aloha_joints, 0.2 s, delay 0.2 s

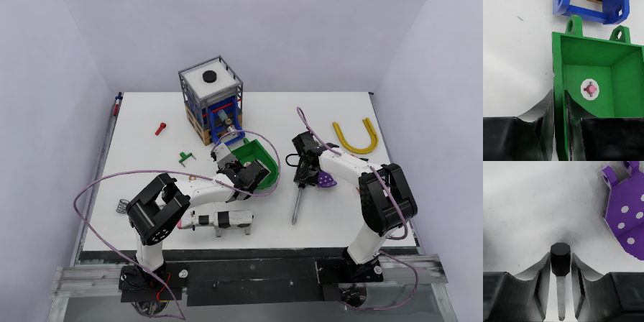R joints 22 101 61 -37 11 40, 306 -196 35, 30 -10 -95, -33 -95 -1, 22. L joints -54 106 64 -19 -53 -78, 338 52 80, 82 24 -52, 46 -81 35, 10. Camera -169 60 981, 52 -3 -86, -3 -100 2
[-0.939, 1.842, 1.114, -0.325, -0.919, -1.364, 0.10, 0.384, 1.758, 1.057, -0.638, 0.192, 0.693, 0.24]

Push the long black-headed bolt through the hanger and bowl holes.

[-0.939, 1.842, 1.114, -0.325, -0.919, -1.364, 0.00, 0.390, 1.793, 1.024, -0.559, 0.162, 0.673, 0.00]
